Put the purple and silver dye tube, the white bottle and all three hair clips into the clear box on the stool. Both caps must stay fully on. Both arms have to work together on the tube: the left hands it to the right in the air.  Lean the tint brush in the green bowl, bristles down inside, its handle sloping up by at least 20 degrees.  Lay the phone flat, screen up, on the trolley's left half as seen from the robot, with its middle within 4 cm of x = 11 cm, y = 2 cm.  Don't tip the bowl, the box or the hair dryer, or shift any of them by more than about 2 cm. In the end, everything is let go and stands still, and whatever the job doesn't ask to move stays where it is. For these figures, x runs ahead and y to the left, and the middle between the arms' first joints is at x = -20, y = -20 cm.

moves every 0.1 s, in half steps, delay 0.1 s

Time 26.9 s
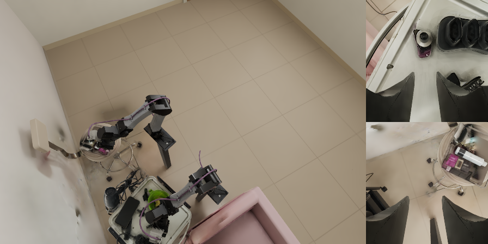C565 R380809353424564487484501599045 L472823231482562424403500523029

L500496497
L497496497
L497496497
L496496499
L496496499
L496496499
L496496499
L496496499
L494502492
L491510483499498501500
L490524472
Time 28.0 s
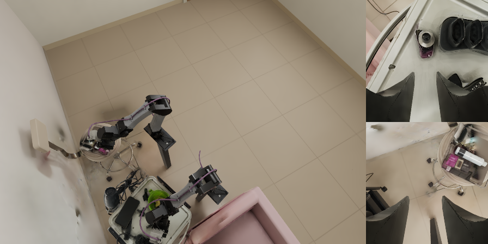C565 R380809353424564487484501599045 L472823230483562424402500522029

L489534468
L490536469
L489532474
L488528481500506500500
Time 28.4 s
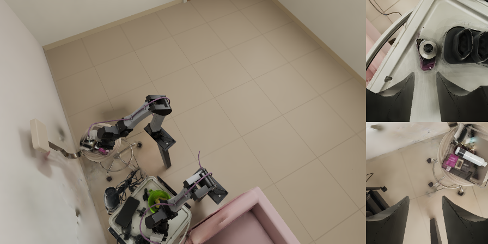C565 R380809353424564487484501599045 L471829225485561422402499518029

L488522483500508500500
L488518489501508499500
L491514492501508499500
L488508495503508500500
